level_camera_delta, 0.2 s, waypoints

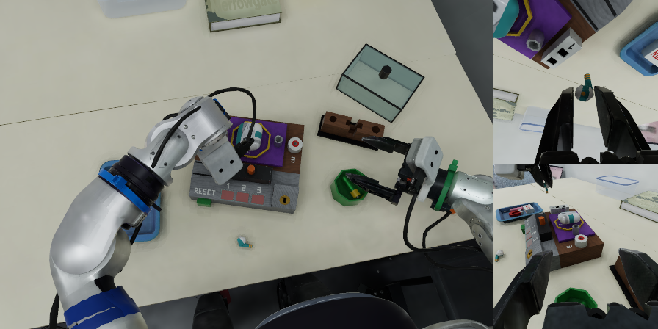R 185 560 218, -86 25 45, 46 0 89, 62. L -95 561 267, -24 90 36, -78 4 -62, 17. Camera 686, 0 94 35, 100 0 0

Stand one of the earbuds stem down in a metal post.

R500500500500500500499 L545507523509511527483
